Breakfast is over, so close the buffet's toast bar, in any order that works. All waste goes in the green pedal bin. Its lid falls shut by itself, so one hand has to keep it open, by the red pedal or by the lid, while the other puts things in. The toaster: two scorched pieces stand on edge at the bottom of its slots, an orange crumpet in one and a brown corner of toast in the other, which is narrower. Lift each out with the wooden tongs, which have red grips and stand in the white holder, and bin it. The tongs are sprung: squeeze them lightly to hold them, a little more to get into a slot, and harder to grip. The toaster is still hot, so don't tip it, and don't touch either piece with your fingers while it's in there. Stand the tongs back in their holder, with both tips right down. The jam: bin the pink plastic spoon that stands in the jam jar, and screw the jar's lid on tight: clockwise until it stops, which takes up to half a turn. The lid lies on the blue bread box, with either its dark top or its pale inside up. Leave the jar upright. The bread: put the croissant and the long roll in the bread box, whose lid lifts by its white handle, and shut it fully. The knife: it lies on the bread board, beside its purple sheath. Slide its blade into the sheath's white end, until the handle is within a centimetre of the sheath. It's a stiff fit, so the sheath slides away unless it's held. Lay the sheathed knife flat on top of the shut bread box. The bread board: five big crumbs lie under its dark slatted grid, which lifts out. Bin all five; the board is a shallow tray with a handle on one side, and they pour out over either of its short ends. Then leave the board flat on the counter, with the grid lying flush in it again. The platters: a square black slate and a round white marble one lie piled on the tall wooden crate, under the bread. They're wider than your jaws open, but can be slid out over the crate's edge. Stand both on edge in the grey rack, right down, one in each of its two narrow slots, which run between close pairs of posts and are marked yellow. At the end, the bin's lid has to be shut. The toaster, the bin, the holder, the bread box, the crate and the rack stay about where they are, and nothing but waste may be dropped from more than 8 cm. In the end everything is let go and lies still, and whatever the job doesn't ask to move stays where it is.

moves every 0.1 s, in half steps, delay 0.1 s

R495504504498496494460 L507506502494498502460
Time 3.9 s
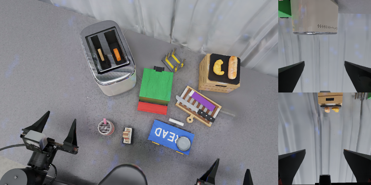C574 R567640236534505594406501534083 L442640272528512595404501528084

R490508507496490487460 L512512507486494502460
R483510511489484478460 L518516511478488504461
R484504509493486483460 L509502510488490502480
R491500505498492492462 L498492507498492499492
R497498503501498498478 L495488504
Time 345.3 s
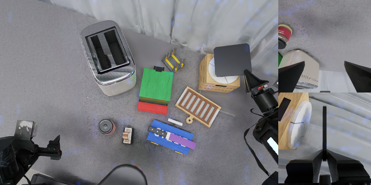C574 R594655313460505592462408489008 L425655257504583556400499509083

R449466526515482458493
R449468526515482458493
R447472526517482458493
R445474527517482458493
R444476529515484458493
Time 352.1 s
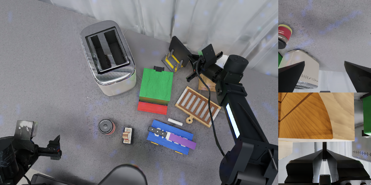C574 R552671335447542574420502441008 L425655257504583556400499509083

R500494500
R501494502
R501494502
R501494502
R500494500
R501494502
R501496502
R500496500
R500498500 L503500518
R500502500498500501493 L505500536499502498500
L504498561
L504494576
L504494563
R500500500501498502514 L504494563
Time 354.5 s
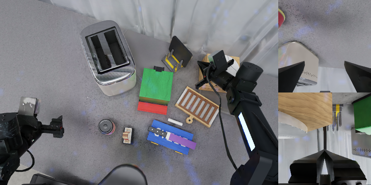C574 R559666325451546574417500445000 L426654272505582557400499510083

R514494492479526498500 L499510427
R511492495482522497500 L501510441
R511494495482524497500 L503512455495502497500
R517496495478530496500 L503510460
R521492494475534495500 L504508472
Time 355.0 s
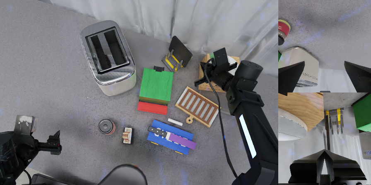C574 R562666324465558574408496460000 L425654260504582557400499509083

R521490494475534493500 L504508486
R521494494473534493500 L505506494
R519498494473536493500 L503506495
R519504492474536495500 L503504497
R518512490474536495500 L503504497
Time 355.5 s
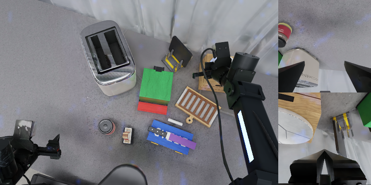C574 R565664323488574566401496486000 L425655258505582557400499509083

R519518488472536496500 L505506496
R518516490471536494500 L505504496
R514522492475530495500 L503504497
R511530488482522497500 L503504497
R510526491489514499500 L503504497
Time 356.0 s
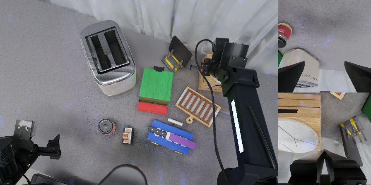C574 R568667321505586552401500510000 L425655258505582557400499509083

R510516497496508499500 L503504497
R507512502 L503504497
R504514501 L503504497
R504518501 L503504497
R505518503 L503504497
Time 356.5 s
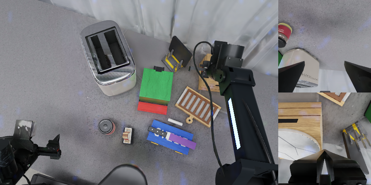C574 R568671320507587548401500514000 L425655258505582557400499509083

R505514503 L503504497
R505508503 L503504497
R505504503 L503504497
R505502503 L501504498
R505500503
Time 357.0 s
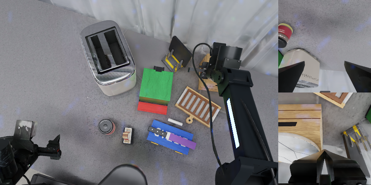C574 R568673320507587548401500514000 L425655257506583556400500510083

R505500503
R505502503
R505502503
R505500503
R505500503
R505500503
R505500503
R505500503
R505500503
R504500501
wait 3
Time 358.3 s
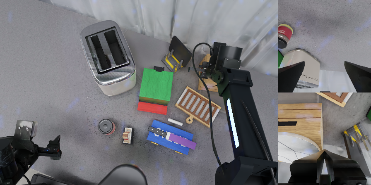C574 R569674321508587548401500515000 L425655257506583556400500510083

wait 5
R498498501500502500500
R498500501
hold
R496500501
R504498501
R513498502
R521500502
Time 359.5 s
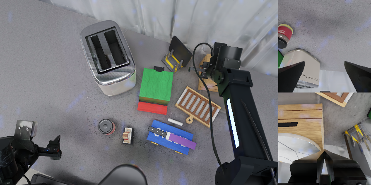C574 R570673321508587548401501516000 L425655257506583556400500510083

R525504499
R527508498
R530508497
R522508498
R520506496
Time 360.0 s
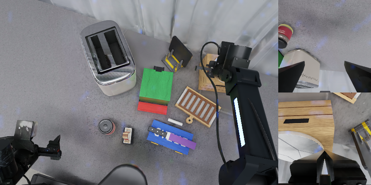C574 R576673321509587549401500517000 L425655257506583556400500510083

R516506499
R518506499
R516508497
R513508496
R514506498
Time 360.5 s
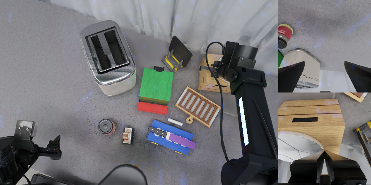C574 R579673321508587549401500517000 L425655257506583556400500510083

R516506497
R516506497
R510506497
R503506497
R499506498
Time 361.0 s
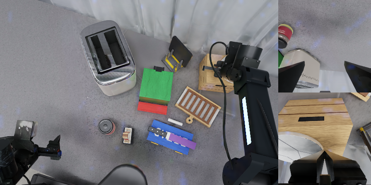C574 R582673321508587549401500517000 L425655257506583556400500510083

R499506498
R499506498
R499506498
R499506498
R499504498
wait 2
R494482500
R487462500
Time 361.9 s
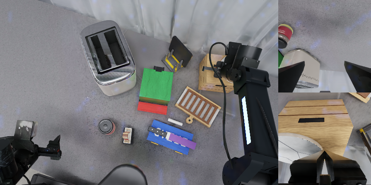C574 R582674321508587548401500516000 L425655257506583556400500510083

R489452497504500507500
R490450495506502515500
R500456494514508527500
R507466489517510537500
R510470491520510540500
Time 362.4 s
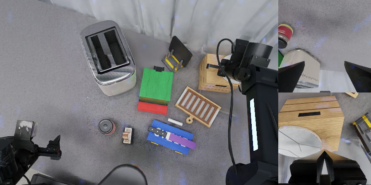C574 R581666319500586551402489518000 L425655257506583556400500510083

R508468493520510540500
R507470489520510540500
R510474485520510540500
R515478481522510539500
R515480479522510539500
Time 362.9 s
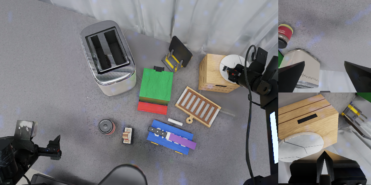C574 R585663315481575563413457524000 L425655257506583556400500510083

R515480475522510539530
R517482472523508537530
R522486468523510537521
R523488466523510537500
R525490463523510537500
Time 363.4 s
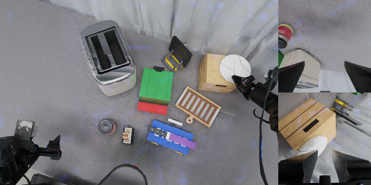C574 R590664306467557575433430524029 L425655257506583556400500510083

R524492462523510537500
R527496463522510537500
R529496464522510537500
R530504468521510535500
R530512468522512537500
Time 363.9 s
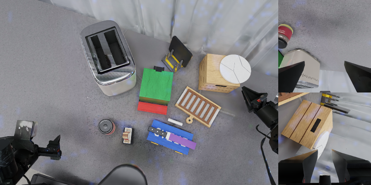C574 R597666297463534586459410518029 L425655257506583556400500510083

R530514483522512537500
R530512495521510535500
R524508518517508530500
R518502532516506525500
R513500536511504517500
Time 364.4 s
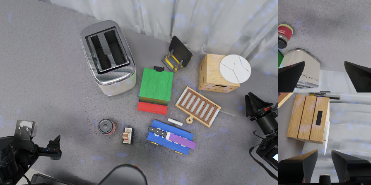C574 R605672295466512593487401508029 L425655257506583556400500510083

R509500529508504514500
R505500517505504509500
R505500515504504507500
R503500518504502505500
R501500516504502505500
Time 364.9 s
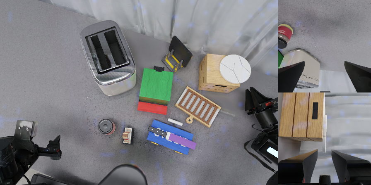C574 R607673301467504594496400503029 L425655257506583556400500510083

R500500515
R501500516503502503500
R501502516504502505500
R499502511
R499500504
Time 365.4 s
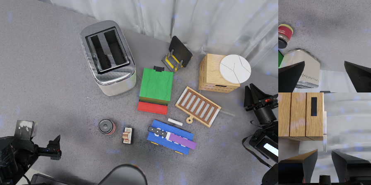C574 R608674304469502595500400502029 L425655257506583556400500510083

R499496502
hold
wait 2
R492498515
R487498527
R487498527
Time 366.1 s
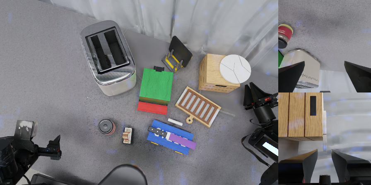C574 R608673306469501595500400501029 L425655257506583556400500510083

R492502521
R497502518
R496502516
R495502512
R495504512
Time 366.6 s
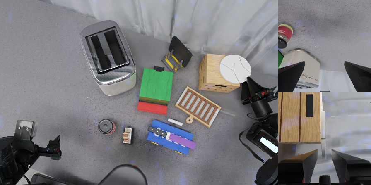C574 R606673311469501595500400501029 L425655257506583556400500510083

R496504514
R494502516
R495502512
R498502507
hold
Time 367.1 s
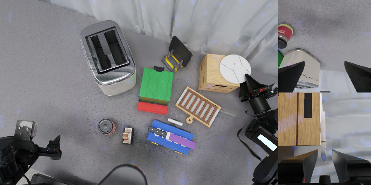C574 R605673314469501595501400501029 L425655257506583556400500510083

R500502500499500498471
R500502500499500498471
R500502500499500498484
R500500500499500498493
R500500500500500500493
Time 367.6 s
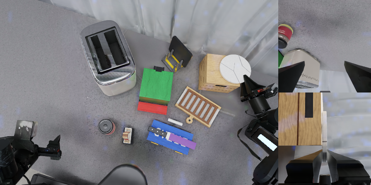C574 R605673314469501595500400501008 L425655257506583556400500510083

R500502500500500500493
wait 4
R504484499
R506466500
R500446494502496493493
R492426488506494484493
R476410482508488472493
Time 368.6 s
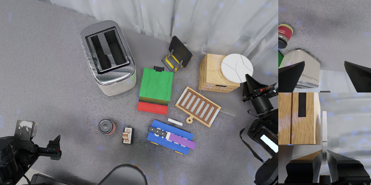C574 R605669314469502595499400502008 L425655257506583556400500510083

R463404480511484466493
R451412481511482461493
R441424484513482461493
R432442489511480459493
R429450492511480459493
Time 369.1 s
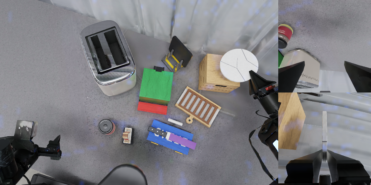C574 R596651310459506591475403495008 L425655257506583556400500510083

R426458497513480459493
R425466501513480459493
R423474506513480459493
R423478508513482459493
R427484513513484459493
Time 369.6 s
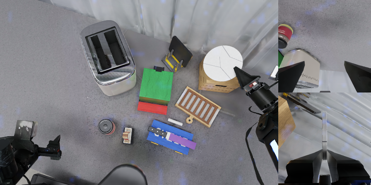C574 R579644311449514585449416483008 L425655257506583556400500510083

R432488516515484460493
R437490521517484459493
R440488524517486459493
R443488525519486459493
R443490527519484459493
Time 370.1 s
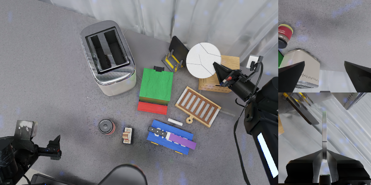C574 R563645316444523580430436470008 L425655257506583556400500510083

R448496528519484459493
R448504530517484459493
R451514531515486460493
R453514533515486460493
R460518533516484462493
